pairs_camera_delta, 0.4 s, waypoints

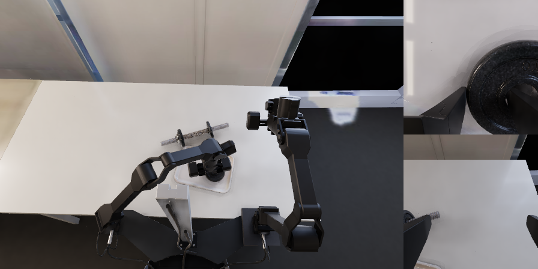R 250 -69 813, 0 -34 94, 100 3 0, 86. L 31 178 1003, -4 51 86, 98 -15 13, 33. Camera 985, 2 -50 -86

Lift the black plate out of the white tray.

R: position x=+0 y=+0 z=+0 | L: position x=+37 y=-60 z=-12 rotation rx=+3.9 ry=+17.7 rz=-18.2 grip=-33
